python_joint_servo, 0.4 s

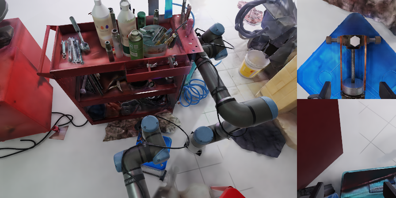R joints -129 -84 -92 -73 107 -38, 377 -686 413, 46 0 -89, 2 -100 1, 88. L joints -126 -78 -102 -92 90 -14, 244 -32 319, 0 0 -100, -38 -92 0, 72. Camera 102 184 1296, 28 -41 -87, -82 -57 0
right.servo_j([-2.252, -1.466, -1.613, -1.282, 1.862, -0.656])
right.gripper.move(0.088)
left.servo_j([-2.202, -1.363, -1.773, -1.609, 1.577, -0.237])
left.gripper.move(0.072)

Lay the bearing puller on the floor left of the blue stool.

left.servo_j([-2.202, -1.363, -1.831, -1.550, 1.577, -0.237])
left.gripper.move(0.073)
